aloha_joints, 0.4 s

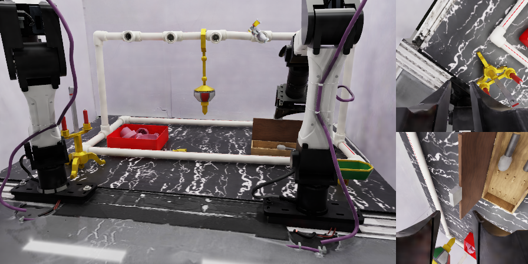R joints 1 88 61 -27 1 93, 401 -269 144, 59 -2 -81, -81 3 -59, 45. L joints 41 54 75 -76 1 3, 139 426 260, 44 35 -83, 61 -79 -1, 29. Camera -589 -155 383, 94 15 -31, 16 -99 0
[0.713, 0.944, 1.308, -1.328, 0.012, 0.053, 0.32, 0.012, 1.536, 1.067, -0.478, 0.013, 1.623, 0.49]

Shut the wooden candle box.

[0.713, 0.944, 1.308, -1.328, 0.012, 0.053, 0.32, 0.012, 1.548, 1.074, -0.490, 0.012, 1.617, 0.50]
